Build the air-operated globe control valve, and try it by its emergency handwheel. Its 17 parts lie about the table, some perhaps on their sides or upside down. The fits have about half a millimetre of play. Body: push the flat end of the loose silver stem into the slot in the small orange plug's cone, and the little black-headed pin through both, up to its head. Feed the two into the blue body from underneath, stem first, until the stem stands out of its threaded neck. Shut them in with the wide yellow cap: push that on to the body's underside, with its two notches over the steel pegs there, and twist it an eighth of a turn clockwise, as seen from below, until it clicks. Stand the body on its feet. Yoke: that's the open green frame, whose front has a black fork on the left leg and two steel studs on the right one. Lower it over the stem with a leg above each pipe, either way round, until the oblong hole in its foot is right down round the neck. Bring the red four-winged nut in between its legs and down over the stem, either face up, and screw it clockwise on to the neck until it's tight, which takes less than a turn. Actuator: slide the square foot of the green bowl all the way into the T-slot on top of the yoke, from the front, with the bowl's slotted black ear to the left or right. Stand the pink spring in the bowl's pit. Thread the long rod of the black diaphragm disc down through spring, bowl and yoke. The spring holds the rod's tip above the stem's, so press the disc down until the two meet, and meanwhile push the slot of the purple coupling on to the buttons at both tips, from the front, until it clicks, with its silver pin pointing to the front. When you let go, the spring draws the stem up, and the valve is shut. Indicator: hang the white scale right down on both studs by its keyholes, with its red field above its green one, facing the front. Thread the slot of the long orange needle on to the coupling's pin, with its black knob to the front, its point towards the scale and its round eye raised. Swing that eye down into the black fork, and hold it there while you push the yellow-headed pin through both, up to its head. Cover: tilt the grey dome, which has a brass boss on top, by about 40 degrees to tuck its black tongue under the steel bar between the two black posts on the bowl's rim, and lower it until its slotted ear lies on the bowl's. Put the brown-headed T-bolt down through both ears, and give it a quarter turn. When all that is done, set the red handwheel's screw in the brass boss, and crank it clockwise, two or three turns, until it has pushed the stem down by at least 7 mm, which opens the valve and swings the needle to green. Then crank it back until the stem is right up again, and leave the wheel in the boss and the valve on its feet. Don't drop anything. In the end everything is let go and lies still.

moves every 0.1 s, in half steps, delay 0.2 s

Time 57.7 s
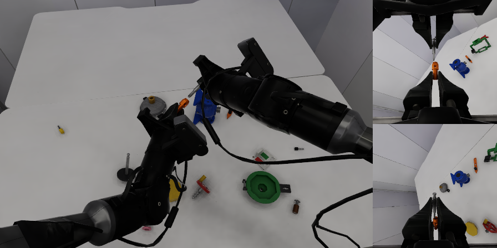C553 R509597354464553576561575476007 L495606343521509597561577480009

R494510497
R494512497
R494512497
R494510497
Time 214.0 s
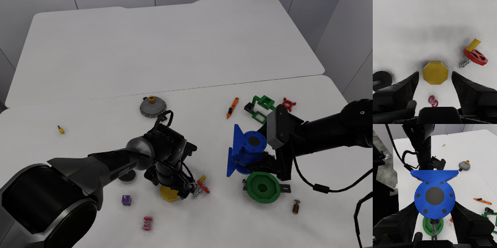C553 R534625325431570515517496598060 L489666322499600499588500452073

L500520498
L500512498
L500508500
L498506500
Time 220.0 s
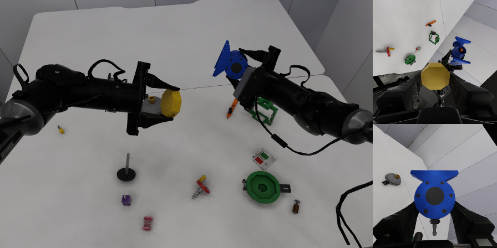C553 R527602375440514579537417542060 L493600344586542528516425564056

R435464453511460513490 L500476498503502494490
R434468443509458513490 L500480498
R432474435505454513490 L500480498
R444476444505462511490 L500480498
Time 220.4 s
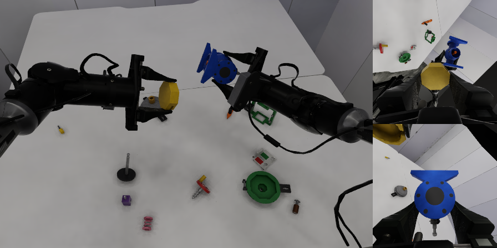C553 R519600370428510569534418547060 L492598345587540529513425565056

R446480438501460508490 L500484498
R452484439499462508490 L500490498
R454486437497462508490 L500494498
R465486450499470506490
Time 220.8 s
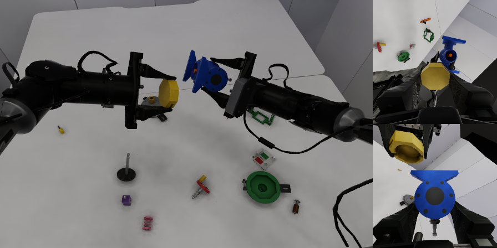C553 R512600363418509556527420553060 L492596344588539529512425565056

R471486455499472506490
R474488457499474506490
R476488457499476506490
R480488462499478506490
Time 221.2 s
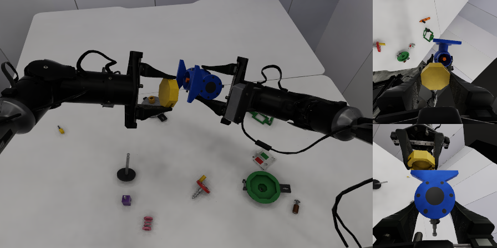C553 R507601357411510544520422559060 L493596344588538529512424564056

R480488464499480506490
R482488464499480506490
R482488464500480504490
R482488464500480504490
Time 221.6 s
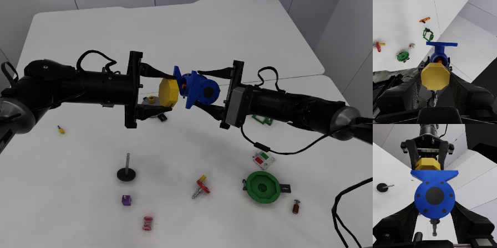C553 R505602354408511538517423562060 L493596344588538529512424564056

R483488470499484506490
R487486474501486506490
R490484479501488506490
R492484481501490506490
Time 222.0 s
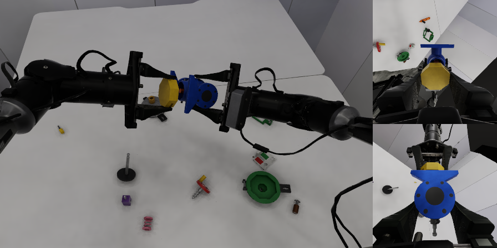C553 R504602352407511534514424563060 L493596344588538529512424564056

R492484481501490506490
R492484481501490506490
R493486485502492504490
R497490490
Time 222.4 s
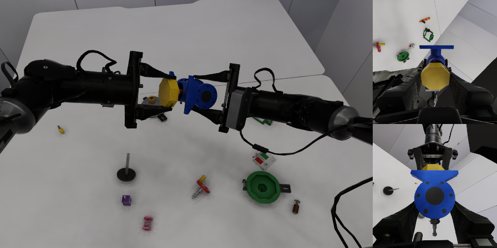C553 R503602351406510533514424564060 L493596344588538529512424564056

R499494494
R500496498
hold
hold
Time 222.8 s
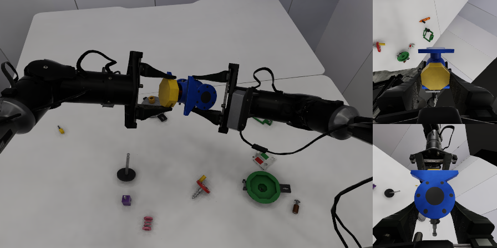C553 R503601349405509530513424564060 L493596344588538529512424564056

L506502503
L510502505500504498490
L513504507
L515508508
L512512505
L510512501
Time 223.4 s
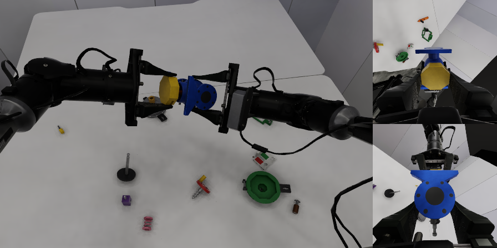C553 R503601349405509530513424564060 L493595345588537529512423563056

L508510501
L508510501
L508510501
L508510501
L506508501
